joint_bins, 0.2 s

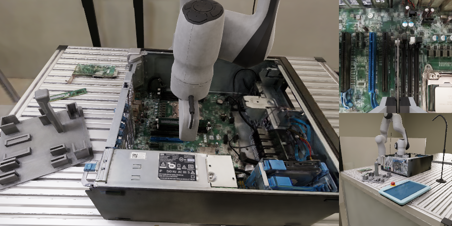R joints 47 17 -25 -152 29 166 109, 394 109 70, 0 -1 -100, -93 -35 0, 3. Camera 750 189 478, -65 -22 -73, -38 93 5

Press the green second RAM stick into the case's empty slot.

128 128 128 128 128 128 128 0
